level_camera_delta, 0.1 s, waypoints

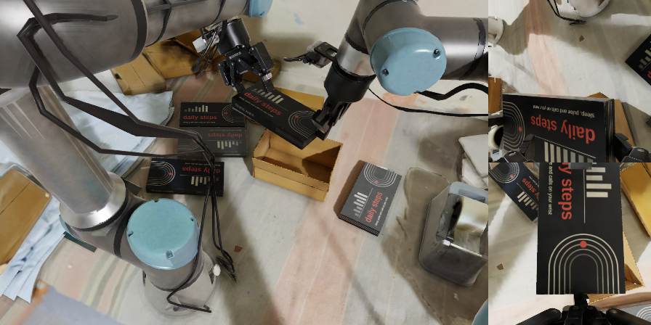R 163 461 511, -14 99 9, 67 3 74, 1. L 30 452 630, 43 80 -42, -61 60 52, 88. Camera 702, 0 73 68, 100 0 0

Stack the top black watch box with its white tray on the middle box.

R522498503500490500499 L517498489500489498499
